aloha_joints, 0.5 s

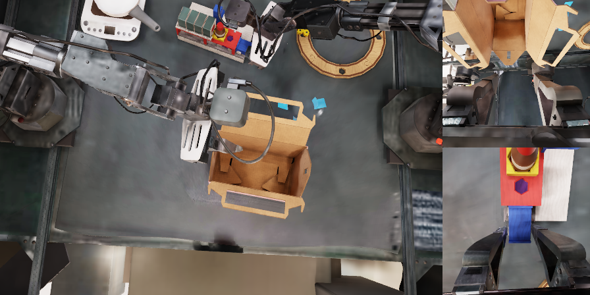R joints -23 17 18 5 34 -10, 175 -38 48, 10 33 -94, 96 -29 0, 32. L joints -13 -4 8 8 39 -10, -98 -10 279, -10 -71 -69, 99 -14 0, 49. Camera -259 20 928, 20 0 -98, 6 -100 1
[-0.234, -0.062, 0.147, 0.143, 0.688, -0.183, 0.72, -0.403, 0.305, 0.315, 0.089, 0.586, -0.173, 0.47]

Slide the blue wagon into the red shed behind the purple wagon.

[-0.234, -0.062, 0.147, 0.143, 0.688, -0.183, 0.72, -0.410, 0.321, 0.290, 0.090, 0.627, -0.169, 0.29]
